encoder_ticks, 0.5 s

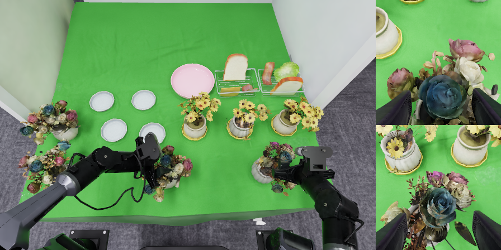R joints -22 43 -27 21 36 -32, 224 -342 203, 70 -3 -71, -4 -100 0, 61. L joints -28 82 -44 -56 33 82, 249 50 172, 25 -66 -71, -94 -35 0, 56. Camera 12 -13 855, 47 -2 -88, -3 -100 1
1803,2542,1736,2291,2462,1684,61,1734,2985,1550,1407,2428,2980,56

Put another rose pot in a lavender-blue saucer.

1840,2636,1766,2324,2333,1659,62,1734,2980,1542,1421,2437,2964,0
